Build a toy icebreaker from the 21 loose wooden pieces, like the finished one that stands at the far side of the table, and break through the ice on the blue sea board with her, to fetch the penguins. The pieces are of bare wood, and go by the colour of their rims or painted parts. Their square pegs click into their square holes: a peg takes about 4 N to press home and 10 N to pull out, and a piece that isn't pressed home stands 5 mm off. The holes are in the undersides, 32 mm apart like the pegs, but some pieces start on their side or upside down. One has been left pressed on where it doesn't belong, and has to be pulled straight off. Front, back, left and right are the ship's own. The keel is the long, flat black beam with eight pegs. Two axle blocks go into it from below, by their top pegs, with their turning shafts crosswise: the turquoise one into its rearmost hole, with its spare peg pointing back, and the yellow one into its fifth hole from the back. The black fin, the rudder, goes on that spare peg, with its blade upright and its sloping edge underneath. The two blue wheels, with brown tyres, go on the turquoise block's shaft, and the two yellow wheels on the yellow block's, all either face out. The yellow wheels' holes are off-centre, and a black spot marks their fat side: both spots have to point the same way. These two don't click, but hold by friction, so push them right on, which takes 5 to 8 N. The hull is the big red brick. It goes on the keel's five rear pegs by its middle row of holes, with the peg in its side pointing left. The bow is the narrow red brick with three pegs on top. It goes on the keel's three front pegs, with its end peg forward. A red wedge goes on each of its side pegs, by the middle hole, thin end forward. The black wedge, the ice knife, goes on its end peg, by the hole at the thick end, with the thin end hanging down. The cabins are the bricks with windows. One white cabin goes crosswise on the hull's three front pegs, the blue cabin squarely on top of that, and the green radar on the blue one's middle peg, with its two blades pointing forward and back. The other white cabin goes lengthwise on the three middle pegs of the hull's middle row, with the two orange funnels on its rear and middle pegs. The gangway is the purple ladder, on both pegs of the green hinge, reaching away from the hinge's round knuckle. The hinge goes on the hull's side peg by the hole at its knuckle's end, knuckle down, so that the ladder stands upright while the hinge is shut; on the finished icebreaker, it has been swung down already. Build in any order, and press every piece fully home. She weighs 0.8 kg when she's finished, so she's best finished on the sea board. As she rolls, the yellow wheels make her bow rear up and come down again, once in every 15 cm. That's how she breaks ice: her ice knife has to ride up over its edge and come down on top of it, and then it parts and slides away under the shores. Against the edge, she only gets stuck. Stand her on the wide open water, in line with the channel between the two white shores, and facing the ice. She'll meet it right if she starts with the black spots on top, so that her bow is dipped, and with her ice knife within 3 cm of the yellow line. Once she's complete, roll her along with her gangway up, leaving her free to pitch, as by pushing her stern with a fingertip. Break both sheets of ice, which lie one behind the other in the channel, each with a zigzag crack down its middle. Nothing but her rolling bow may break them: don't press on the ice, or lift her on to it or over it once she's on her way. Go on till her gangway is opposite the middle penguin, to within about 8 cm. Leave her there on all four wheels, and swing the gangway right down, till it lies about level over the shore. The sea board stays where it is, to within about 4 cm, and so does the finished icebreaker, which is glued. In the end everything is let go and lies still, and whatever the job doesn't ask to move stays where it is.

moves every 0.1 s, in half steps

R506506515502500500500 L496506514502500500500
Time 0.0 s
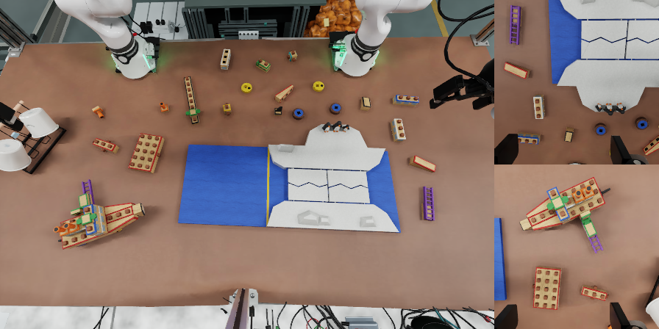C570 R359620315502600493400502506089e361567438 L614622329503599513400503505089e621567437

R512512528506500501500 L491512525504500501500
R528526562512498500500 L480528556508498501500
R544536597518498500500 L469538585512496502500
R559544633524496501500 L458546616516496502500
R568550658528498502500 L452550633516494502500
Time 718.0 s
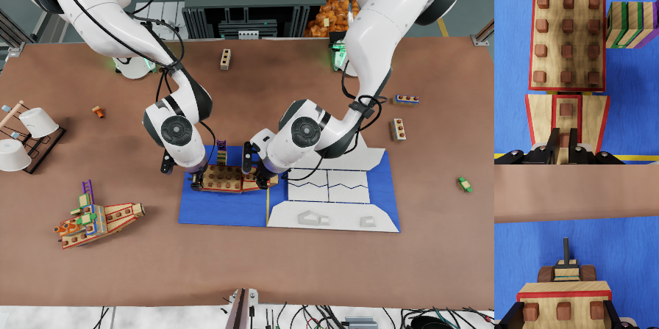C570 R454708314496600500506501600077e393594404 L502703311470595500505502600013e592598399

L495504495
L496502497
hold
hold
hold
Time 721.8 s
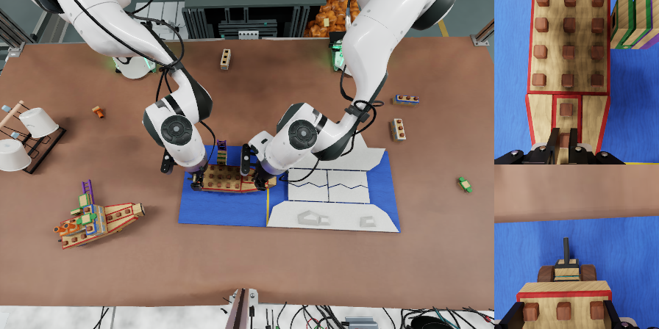C570 R454708314496600500506501600077e393594404 L501706311469595499504502600013e592600398

L498554502
L500552502
L500546502
R504506501 L502538502
R504506501 L502532502
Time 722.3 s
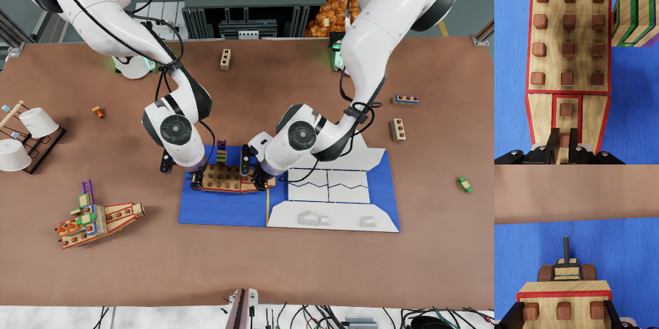C570 R454708314495600500506501600077e392594404 L501708311469595499504502600013e592601398

R504506501 L504516503
R504506501 L504500503
R504506501 L504500503
R504506501 L504500503
R504506501 L504500503500500498514
R504504501 L504500503500500498509
R504504501 L504500503500500498509
L504498501
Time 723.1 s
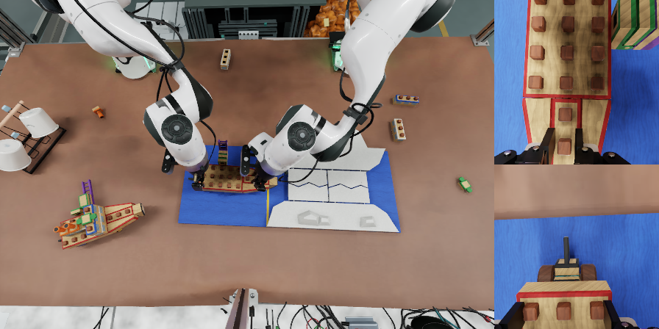C570 R455708314496600499506501600077e393594404 L501709311469595500504502600022e591601397

R492502501 L502492500
R494500499 L502492500
R494500499 L502492500
R494500499 L502494500
R494500499 L504494501
R494500499 L504494501
R494498499 L504494501
R494498499 L504494501
R494498499 L504494501
R496498499 L504494503
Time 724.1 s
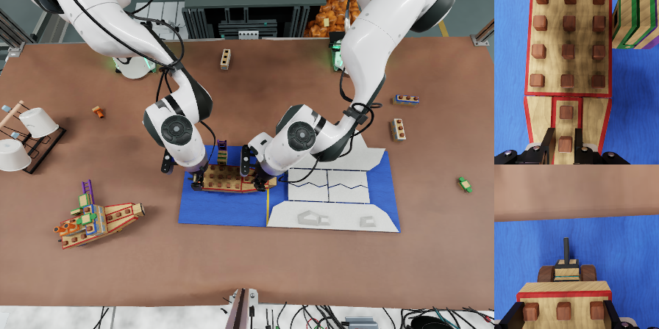C570 R455708314496600500506501600077e392594404 L501708311469595499504502600022e591601397

L504496503
L504496503
L504498503
L501498504
L501500504
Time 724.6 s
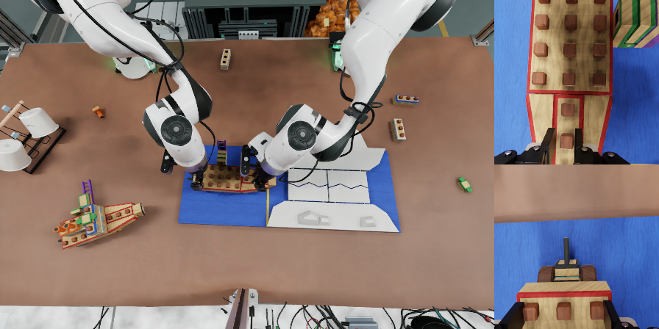C570 R454708314496600500506500600077e392594404 L501708310470595499504502600022e591601398

L501500504
hold
hold
hold
L500500502500500500478
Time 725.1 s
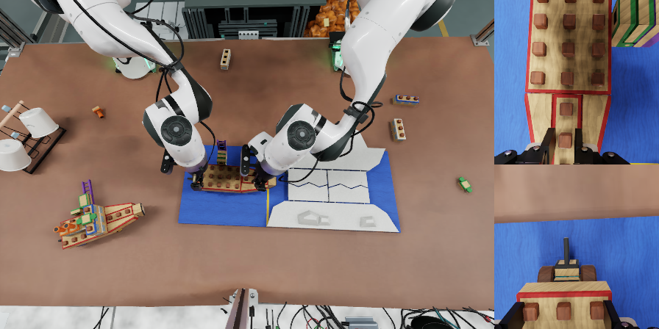C570 R454708314496600500506500600077e392594404 L501708311470595499504502600022e591601398

L500500502500500500478
L500500502500500500480
L500500502500500500487
L500500502500500500487
L500500502500500500487
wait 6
L500508502
L500516502
L498524500
L498532500
L498540500
L498550500
L496556499
L496562499
L496562499
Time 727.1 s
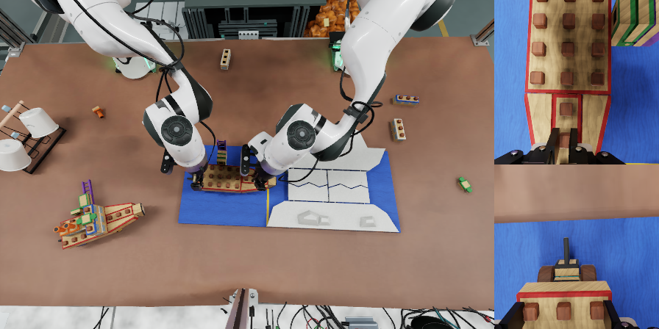C570 R454708314495600500506500600077e393594404 L501708311470595499504502600013e591601398

L496562499
L496560499506500501490
L496560497512500500490
L496560497512500500490
L496560497512500500490
L496560499500500502490
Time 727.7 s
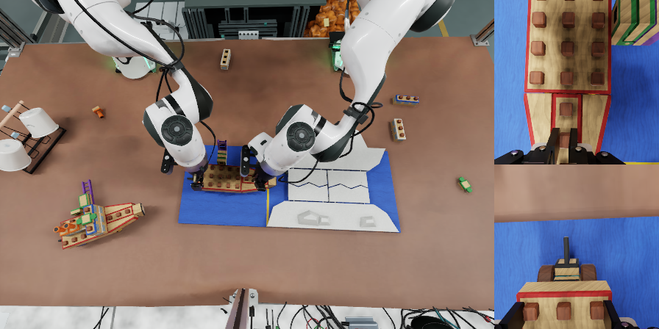C570 R454708314495600500506500600077e393594404 L501708311471596500504501600013e591601398

L496560501488500502490
L496560501488500502490
R500504500 L496560501488500502490
R502506500 L498558502498500500490
R500506500 L496558499508500499490
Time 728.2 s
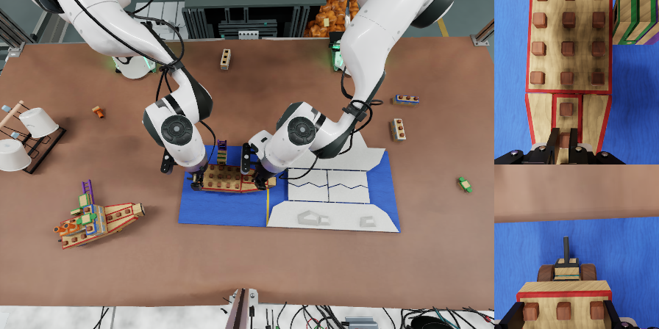C570 R454707314495600500506500600077e393594404 L501708311469595496504506600013e591599399

R500506500 L498548500508502499490
R500506500 L498538500508502499490
R500506500 L498522500508502499490
R498504500 L498506500508502499490
R496504499 L496508499508502501490
